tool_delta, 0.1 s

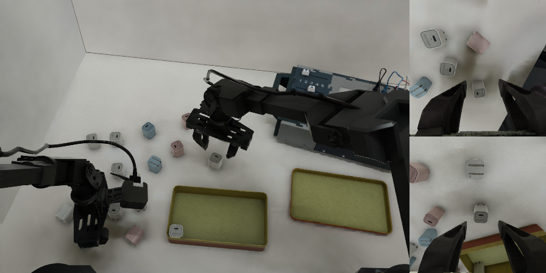R 30 749 474, 0 100 0, 90 0 -43, 52. L -219 743 276, 0 99 -11, 10 -11 -99, 53. Camera 820, 0 82 57, 100 0 0

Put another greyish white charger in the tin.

R500500500500500500501 L476500505504500495499
